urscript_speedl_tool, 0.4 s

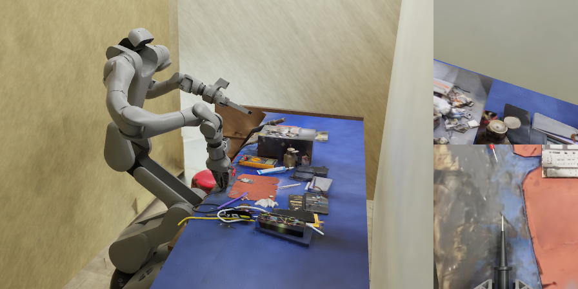R 31 805 1682, 15 94 31, 91 0 -42, 13. L 153 560 1997, 88 37 -29, -19 -30 -94, 119. Camera 825, 0 34 94, 100 0 0

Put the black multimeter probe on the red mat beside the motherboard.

speedl(in_tool([0.003, 0.002, -0.003, -0.01, 0.01, 0.01]), a=5) # right
rq_move(255) # right
speedl(in_tool([0.000, 0.000, 0.000, 0.00, 0.00, 0.00]), a=5) # left
rq_move(2) # left
